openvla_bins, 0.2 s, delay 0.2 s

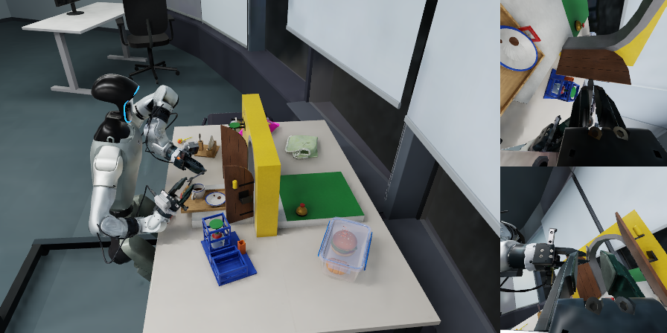R -203 55 1182, 62 -78 -7, 75 61 -24, 28. L -163 15 1221, 85 52 -13, 30 -67 -68, 8. Camera 909, 0 -82 -57

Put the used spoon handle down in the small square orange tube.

128 129 128 128 128 128 0 128 128 128 128 128 128 0
